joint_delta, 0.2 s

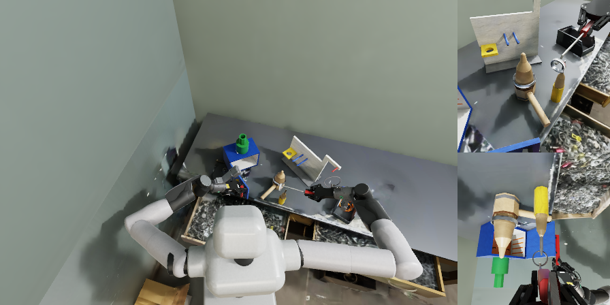R joints 47 108 -71 -99 -117 9 -62, 324 -365 213, 35 72 -59, -90 43 0, 18. L joints -60 48 76 -112 -59 35 -17, 395 -45 171, 20 -76 -61, -97 -26 1, 17. Camera -161 42 1340, 56 -2 -83, -6 -100 -2

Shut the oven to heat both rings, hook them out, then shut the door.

R500500500500500500500482 L502470498512495510528483
